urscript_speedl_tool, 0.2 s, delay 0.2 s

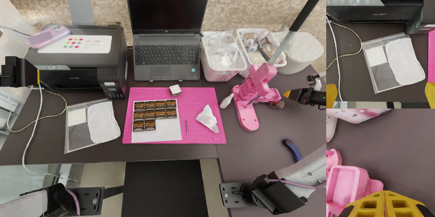R 601 505 356, -45 65 61, 86 49 12, 0. L -365 250 217, -3 88 47, 100 1 5, 94. Camera 562, 1 88 48, 100 -2 0

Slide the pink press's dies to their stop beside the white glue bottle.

speedl(in_tool([0.000, 0.000, 0.000, 0.00, -0.02, 0.00]), a=5) # right
rq_move(255) # right
speedl(in_tool([0.000, 0.000, 0.000, 0.00, 0.00, 0.00]), a=5) # left
rq_move(0) # left
